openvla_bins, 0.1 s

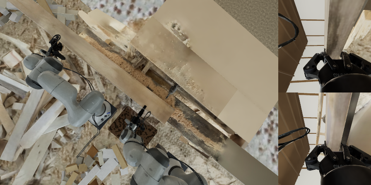R 52 124 1059, 56 -82 13, 0 16 99, 53. L -752 -509 1153, 31 -93 18, -1 18 98, 53. Camera 1094, 0 -14 -99

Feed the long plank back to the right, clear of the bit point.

129 129 128 128 128 128 37 129 129 128 128 128 128 36
